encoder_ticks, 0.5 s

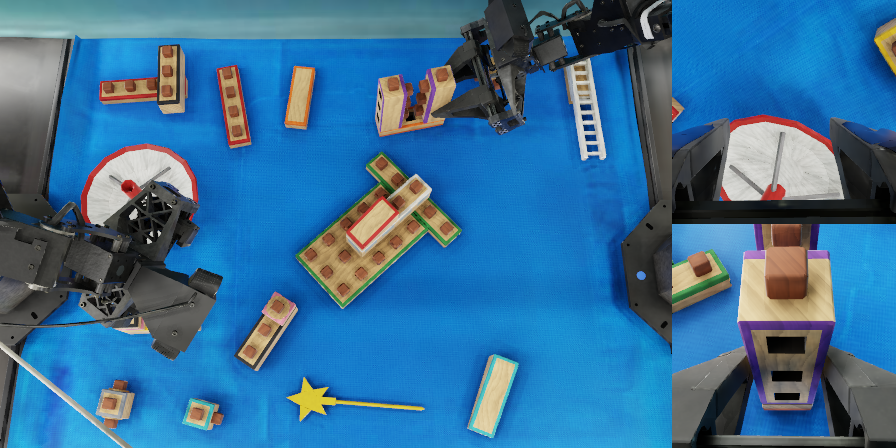R joints -59 21 36 88 56 -140, 240 -125 51, -18 84 -51, 98 21 -2, 31. L joints -13 -20 44 20 56 11, -3 192 132, 24 -24 -94, -79 52 -33, 55. Camera -174 -5 791, 30 2 -95, 2 -100 -2
1373,2287,2462,3047,2682,451,31,1898,1826,2553,2274,2685,2172,55

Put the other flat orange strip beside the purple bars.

1373,2287,2462,3047,2682,451,0,2014,1955,2447,2345,2658,2462,55
